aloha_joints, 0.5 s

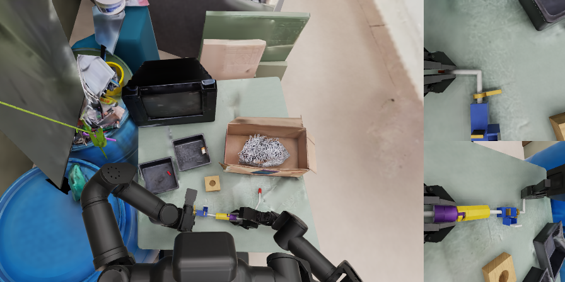R joints 19 -55 23 -125 -5 21 42, 235 -130 20, 9 70 -71, 99 -14 0, 26. L joints 88 153 40 -132 148 -15 62, 208 97 22, 3 10 -99, -19 -98 -10, 8. Camera 76 -7 1314, 38 -1 -92, 2 -100 2
[1.542, 2.668, 0.700, -2.304, 2.588, -0.266, 1.086, 0.07, 0.334, -0.956, 0.401, -2.185, -0.083, 0.367, 0.730, 0.24]

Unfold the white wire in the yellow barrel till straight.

[1.424, 2.699, 0.611, -2.267, 2.417, 0.061, 0.979, 0.00, 0.334, -0.956, 0.401, -2.185, -0.083, 0.368, 0.730, 0.00]
